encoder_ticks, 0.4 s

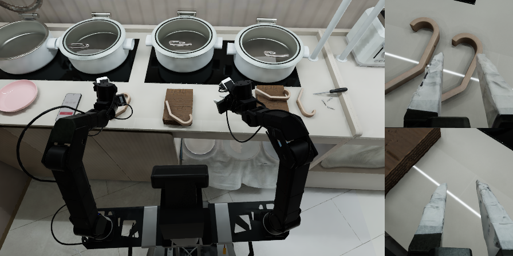R joints 18 114 -69 -12 11 -8, 470 -146 109, 72 44 -54, 52 -85 0, 33. L joints -9 115 -68 -14 16 -12, 510 304 102, 83 16 -53, 19 -98 1, 32. Camera -94 -30 834, 50 0 -86, -3 -100 -2
2248,3340,1262,1911,2170,1958,33,1942,3355,1279,1885,2226,1912,32

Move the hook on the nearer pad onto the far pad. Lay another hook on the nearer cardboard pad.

2482,3411,1123,1978,1903,2133,34,2012,3407,1272,1839,2169,1951,34
